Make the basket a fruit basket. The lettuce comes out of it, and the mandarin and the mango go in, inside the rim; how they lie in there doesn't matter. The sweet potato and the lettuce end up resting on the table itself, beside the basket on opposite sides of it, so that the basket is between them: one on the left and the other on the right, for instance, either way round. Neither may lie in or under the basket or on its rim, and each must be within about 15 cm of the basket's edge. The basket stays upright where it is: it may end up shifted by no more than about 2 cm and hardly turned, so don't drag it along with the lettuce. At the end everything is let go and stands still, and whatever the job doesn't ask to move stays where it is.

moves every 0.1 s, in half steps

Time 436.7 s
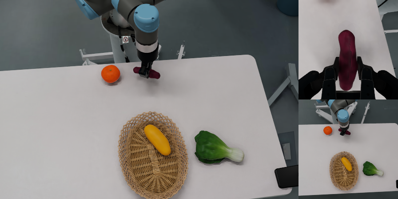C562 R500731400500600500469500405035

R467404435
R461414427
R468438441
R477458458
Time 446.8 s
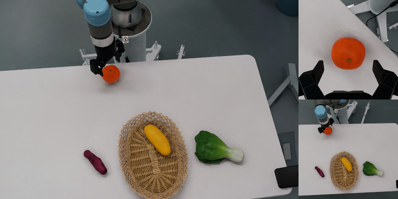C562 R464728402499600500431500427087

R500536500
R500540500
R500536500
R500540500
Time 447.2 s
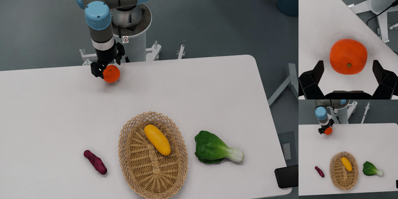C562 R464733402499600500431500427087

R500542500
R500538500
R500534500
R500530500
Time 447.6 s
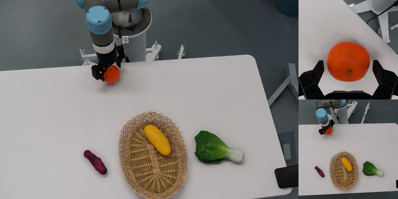C562 R464737402499600500431500427087

R500524500
R498518500
R498512502
R498508502
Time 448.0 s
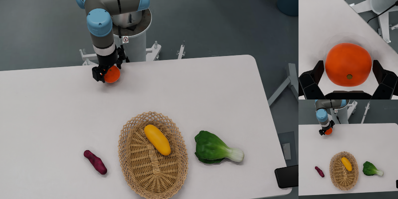C562 R464740402499600500431500427087

R500504502500498500460
R500502500500498500460
R500502500500498500460
hold
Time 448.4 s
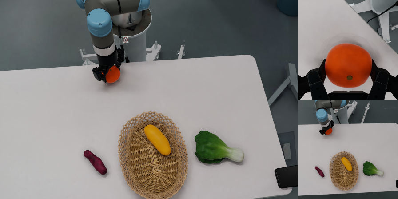C562 R464740402500600500432500427072

R498500500500500500460
R498500502500500500460
R498484500500500500460
R498466498500500500460
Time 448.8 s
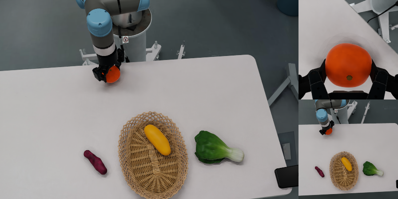C562 R464740402500600500432500427071

R508434479
R515408459
R520410447
R524418442
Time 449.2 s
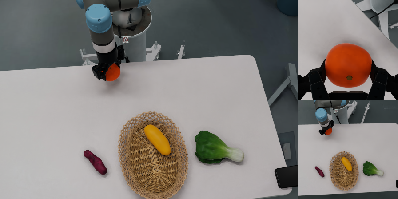C562 R465732399500600500432500427071

R520442453
R513464467
R507480481
R503490490
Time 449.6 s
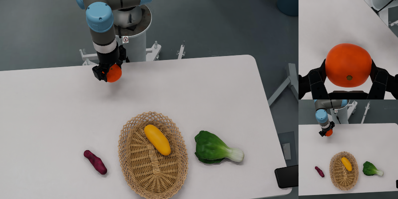C562 R467726394500600500432500427071

R502496496
hold
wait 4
R503498490
R511490467
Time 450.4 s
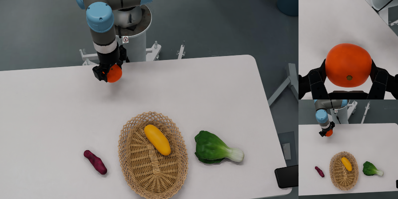C562 R467725393500600500432500427071

R523480430500494500490
R539472385500492500490
R554466338500486500490
R569468299500484500490
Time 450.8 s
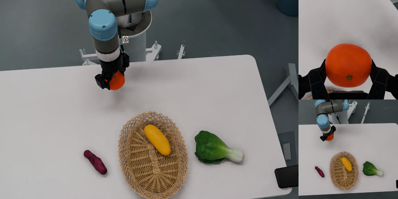C562 R470723384500600500433500426071

R582474265500480500490
R593486244500478500490
R575494299500482500490
R580508293500482500490
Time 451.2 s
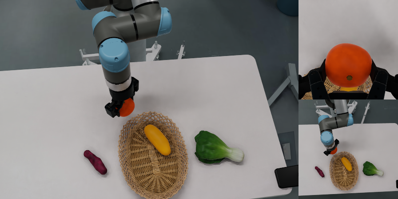C562 R480719356500600500439500420071

R584522292500482500490
R591536280500480500490
R593550278500480500490
R590560294500480500490
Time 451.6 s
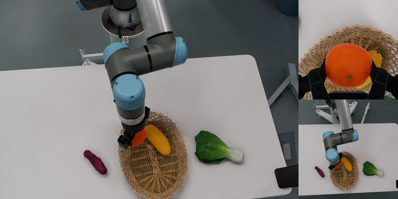C562 R490722331500600500446500416071

R580564319500482500490
R567560355500484500490
R550548395500488500490
R531534434500492500490
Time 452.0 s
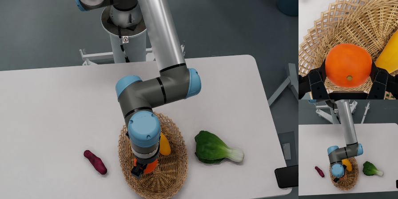C562 R500729309500600500452500412071

R519520463
R509512481
R505506490
R502504496
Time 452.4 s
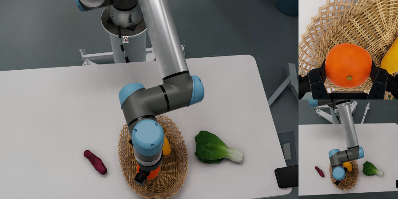C562 R502731305500600500453499412071

hold
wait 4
R498510500
R498522500
R498526500
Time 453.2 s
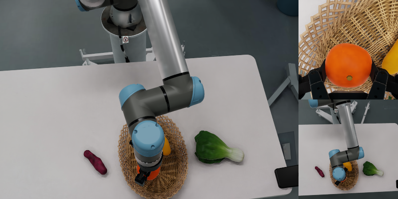C562 R502732305500600500454500411071

R498528502
R498528502
R498522500
R500518500
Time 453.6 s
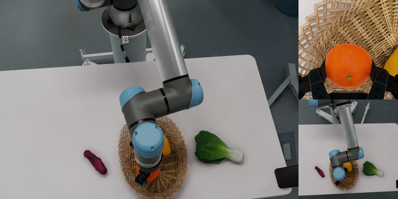C562 R502736305500600500454500411071

R500512500
R498508500
R498506500500502500516
R498504500500502500516
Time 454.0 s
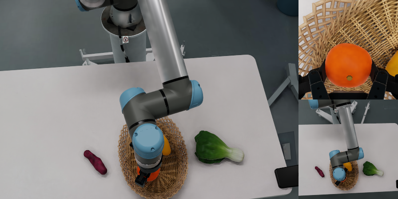C562 R502737305500600500454500411071

R498502500500502500516
R498500500500500500516
R498478502500500500513
R498456502
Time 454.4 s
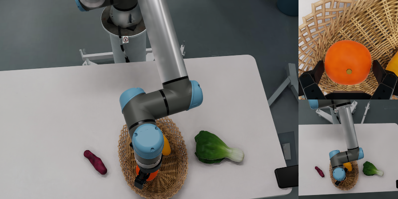C562 R502737305500600500453500412087

R499416508
R499380512
R498362524
R495354536
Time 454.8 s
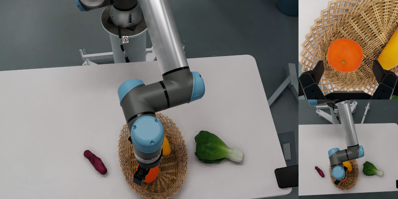C562 R501725307500600500453500412087

R494356554
R493360568
R490370585
R489380597
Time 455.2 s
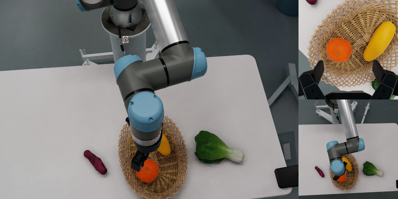C562 R500709314500600500453500412087

R490410579
R494440556
R497464534
R501480518
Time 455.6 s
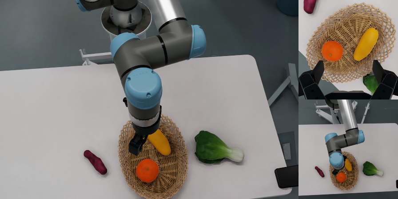C562 R499701322500600500453500412087

R501488508
R502492504
R502494502
hold
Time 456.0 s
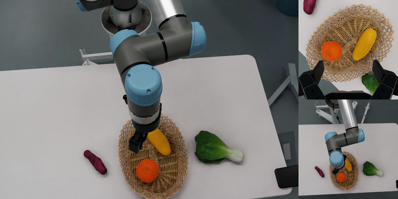C562 R499699322500600500453500412087

hold
hold
hold
hold
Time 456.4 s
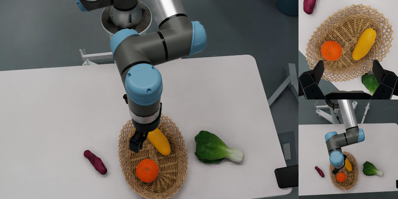C562 R499699323500600500453500412087

hold
hold
hold
hold
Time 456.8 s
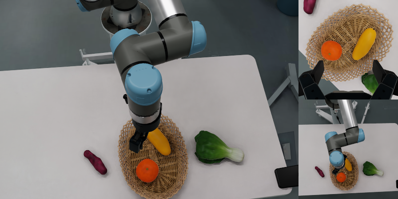C562 R499699322500600500453499411087

hold
hold
hold
hold
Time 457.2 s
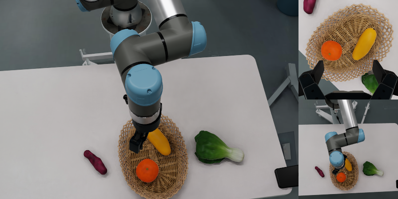C562 R499699322500600500453499411087

done
